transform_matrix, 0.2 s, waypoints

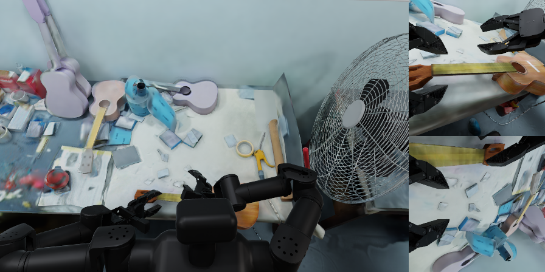R 360 71 123, 62 53 -58, 78 -31 55, 66. L 265 203 77, 54 -61 -58, -71 5 -71, 66. Camera -44 1 1249, 49 0 -87, 3 -100 1
right matrix: -0.112 0.776 0.621 0.360 0.790 -0.309 0.529 0.071 0.602 0.550 -0.578 0.123; gripper: 0.066
left matrix: -0.463 -0.706 0.536 0.265 -0.788 0.051 -0.614 0.203 0.406 -0.706 -0.580 0.077; gripper: 0.066

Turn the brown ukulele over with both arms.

right matrix: -0.227 0.762 0.606 0.324 0.801 -0.207 0.561 0.072 0.553 0.613 -0.563 0.126
left matrix: -0.463 -0.706 0.536 0.265 -0.788 0.051 -0.613 0.203 0.405 -0.707 -0.580 0.077
